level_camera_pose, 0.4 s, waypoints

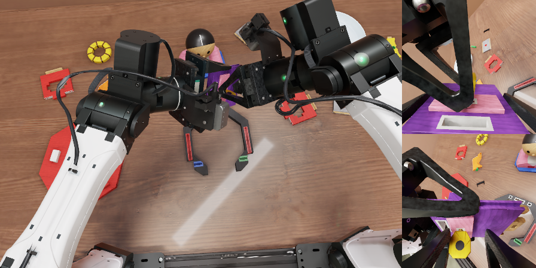R 45 548 274, -70 70 16, 67 57 47, 40. L 27 559 282, 83 46 31, -12 70 -70, 80. Camera 850, -2 94 33, 100 2 0
R511637319430570516567557547040 L507640320583546531488570430080

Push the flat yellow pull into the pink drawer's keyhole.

R514631316429568516566558548041 L506641321582547532488570430040
